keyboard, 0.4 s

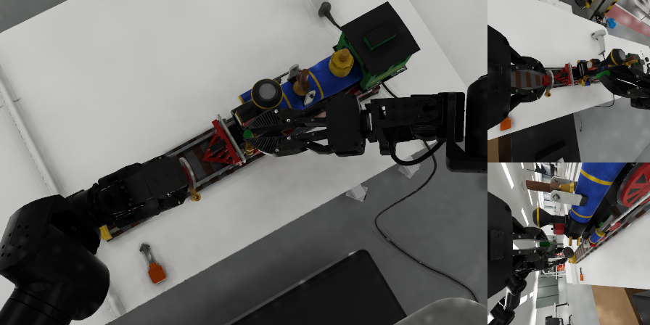R 16 894 234, -94 34 -1, 1 0 -100, 13. L -115 992 184, 37 86 34, 39 19 -90, 30. Camera 1101, 0 98 21, 100 0 0

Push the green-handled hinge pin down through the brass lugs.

R> f2 e1 j4 x13 L> d36 r1 w31 k1 q2 l10 x30
